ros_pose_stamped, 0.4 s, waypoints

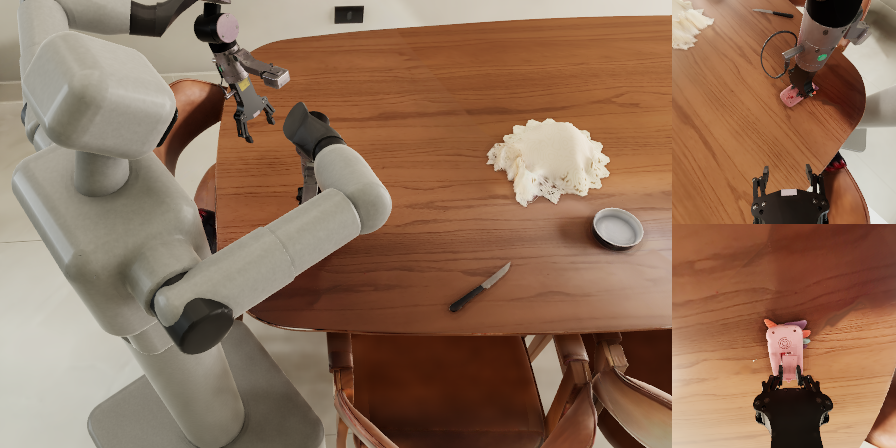R 411 54 53, 3 2 -100, -71 71 0, 23. L 404 264 157, 8 -33 -94, -97 -25 0, 70. Camera -85 -644 1162, 37 46 -81, 78 -62 0
right_pose: {position: {x: 0.4107, y: 0.0536, z: 0.0528}, orientation: {x: -0.383, y: 0.924, z: 0.006, w: 0.017}}
right_gripper: {position: 0.0232}
left_pose: {position: {x: 0.4036, y: 0.2639, z: 0.1572}, orientation: {x: 0.779, y: -0.602, z: 0.137, w: 0.109}}
left_gripper: {position: 0.0699}

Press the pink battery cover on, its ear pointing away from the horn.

right_pose: {position: {x: 0.4168, y: 0.0535, z: 0.0517}, orientation: {x: -0.420, y: 0.908, z: 0.007, w: 0.013}}
right_gripper: {position: 0.0133}
left_pose: {position: {x: 0.4034, y: 0.2638, z: 0.1570}, orientation: {x: 0.779, y: -0.602, z: 0.136, w: 0.108}}
left_gripper: {position: 0.0706}
